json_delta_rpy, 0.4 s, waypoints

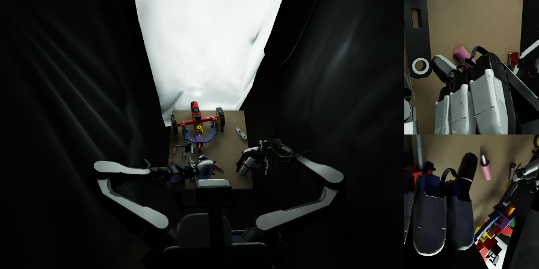R 308 -158 65, -32 94 -14, -51 -4 86, 65, tips 47 118 64, 48 28 72, 27 74 -2, 39 71 -18, 48 69 -36. L 360 38 39, 32 7 -94, 7 -100 -5, 20, tips 33 -101 64, 36 -44 71, 25 -74 9, 40 -72 -4, 57 -69 -15. Camera -100 38 1163, 49 -1 -87, 1 -100 1

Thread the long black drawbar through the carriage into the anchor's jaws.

{"right": {"position": {"x": 0.2, "y": -0.2, "z": 0.0}, "rotation": {"roll": -0.1, "pitch": 0.0, "yaw": 0.0}, "grip": 0.74, "index": {"index_x": 0.2, "index_y": 0.9, "index_z": -0.2}, "ring": {"ring_x": 0.1, "ring_y": 0.0, "ring_z": 0.1}, "little": {"little_x": -0.1, "little_y": 0.0, "little_z": -0.1}}, "left": {"position": {"x": 9.6, "y": -6.7, "z": 2.3}, "rotation": {"roll": -0.2, "pitch": 0.1, "yaw": 2.2}, "grip": 0.00, "thumb": {"thumb_x": 0.0, "thumb_y": -0.2, "thumb_z": 0.0}}}
